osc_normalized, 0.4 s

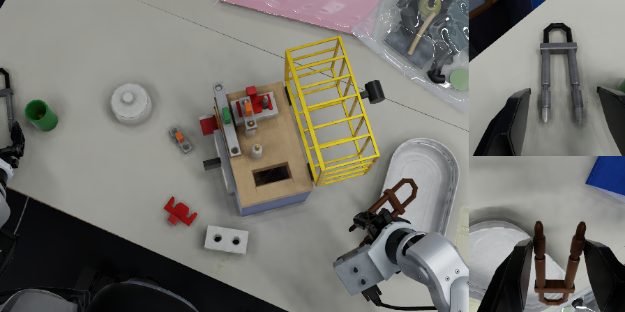R 274 -194 99, 22 33 -92, 47 79 40, 40. L 223 419 28, 75 47 -47, 53 -85 1, 55. Camera 101 -53 940, 24 9 -97, 37 -93 0

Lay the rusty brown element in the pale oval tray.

[0.109, -0.216, -0.147, -0.032, -0.129, 0.219, 1.00, 0.000, 0.000, 0.000, 0.000, 0.000, 0.000, -0.38]
